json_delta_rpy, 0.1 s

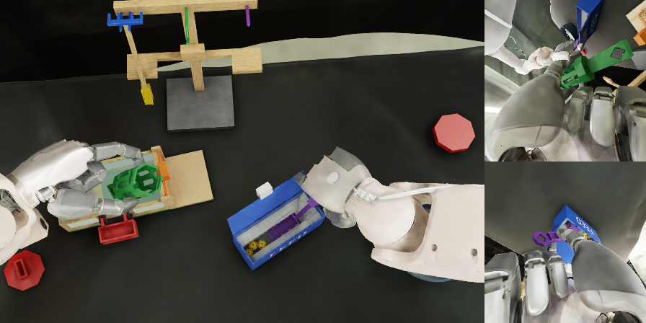R 408 -151 108, 14 -7 -99, -91 -40 -10, 10, tips -40 -88 195, -39 -105 194, -22 -78 97, -3 -80 91, 16 -86 80. L 426 140 240, -19 -79 -58, 97 -24 0, 41, tips -47 72 197, -46 125 198, -25 79 98, -3 80 94, 15 86 83. Camera 169 10 1055, 32 -4 -95, -12 -99 0

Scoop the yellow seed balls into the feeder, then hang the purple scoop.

{"right": {"position": {"x": -2.4, "y": 4.5, "z": -0.9}, "rotation": {"roll": 0.4, "pitch": 0.3, "yaw": 0.0}, "grip": 0.00}, "left": {"grip": 0.24}}
